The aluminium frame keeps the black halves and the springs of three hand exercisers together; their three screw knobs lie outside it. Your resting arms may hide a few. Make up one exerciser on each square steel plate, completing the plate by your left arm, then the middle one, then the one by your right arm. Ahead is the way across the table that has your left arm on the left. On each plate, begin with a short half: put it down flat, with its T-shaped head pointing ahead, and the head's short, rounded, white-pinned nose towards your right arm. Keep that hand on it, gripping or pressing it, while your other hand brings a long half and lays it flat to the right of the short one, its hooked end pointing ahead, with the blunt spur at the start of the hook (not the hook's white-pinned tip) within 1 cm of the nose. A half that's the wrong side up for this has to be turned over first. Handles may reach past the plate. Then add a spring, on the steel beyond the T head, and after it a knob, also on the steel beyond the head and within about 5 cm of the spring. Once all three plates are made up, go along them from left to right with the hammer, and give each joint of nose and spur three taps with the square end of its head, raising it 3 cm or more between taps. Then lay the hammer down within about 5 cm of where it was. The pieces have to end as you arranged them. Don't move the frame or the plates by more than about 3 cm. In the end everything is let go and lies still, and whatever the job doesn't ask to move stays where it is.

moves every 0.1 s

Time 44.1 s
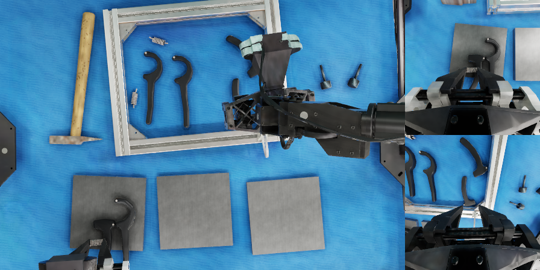C588 R526687273491598515599506516039 L448697207497581558600499507024

R452490481494498504500 L501502499
R453490480494498503500
R453489479494498503500 L501498499
R453488478494498504500 L501497499
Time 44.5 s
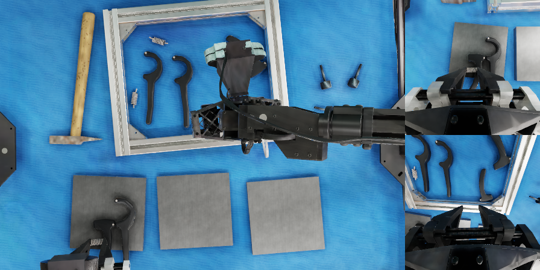C588 R511687267491599507599508514039 L448698207496581559600500507024

R454488476494499504500 L501497499
R455487476494499504500 L501497499
R456487474494498504500 L501498499
R455485473494498504500 L501498499
